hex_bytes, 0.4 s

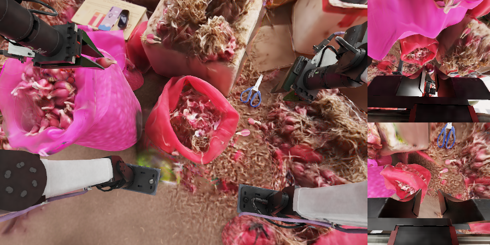R 273 518 239, -25 89 38, 84 40 -36, 48. L -245 338 258, 7 98 19, 4 -20 98, 24. Camera 871, -8 96 27, 100 8 0

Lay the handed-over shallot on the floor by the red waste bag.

7995CE68397879A7EB74260D7E882B8616EF8B2D75
